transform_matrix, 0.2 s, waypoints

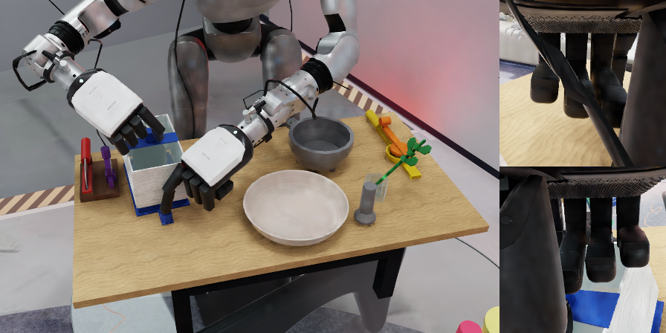R 98 -225 297, -32 48 -82, 83 56 0, 20, tips 6 94 210, -9 161 199, -14 78 131, -32 79 122, -51 87 115. L 190 -167 196, -45 -28 -85, -34 93 -13, 93, tips -46 -61 181, -69 -213 176, -50 -79 119, -66 -78 108, -83 -83 96. Camera 949 -281 874, -76 22 -62, 28 96 0
right matrix: -0.456 0.830 -0.321 0.098 0.678 0.558 0.478 -0.225 0.576 0.000 -0.817 0.297; gripper: 0.020; thumb: 0.006 0.094 0.210; index: -0.009 0.161 0.199; middle: -0.014 0.078 0.131; ring: -0.032 0.079 0.122; little: -0.051 0.087 0.115
left matrix: -0.824 -0.344 -0.451 0.190 -0.235 0.930 -0.281 -0.167 0.516 -0.126 -0.847 0.196; gripper: 0.093; thumb: -0.046 -0.061 0.181; index: -0.069 -0.213 0.176; middle: -0.050 -0.079 0.119; ring: -0.066 -0.078 0.108; little: -0.083 -0.083 0.096

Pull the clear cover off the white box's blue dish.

right matrix: -0.462 0.832 -0.309 0.100 0.680 0.555 0.479 -0.225 0.570 0.011 -0.822 0.300; gripper: 0.000; thumb: 0.006 0.094 0.209; index: -0.009 0.160 0.199
left matrix: -0.812 -0.365 -0.455 0.191 -0.276 0.928 -0.251 -0.157 0.514 -0.078 -0.854 0.187; gripper: 0.100; thumb: -0.046 -0.062 0.182; index: -0.069 -0.211 0.177
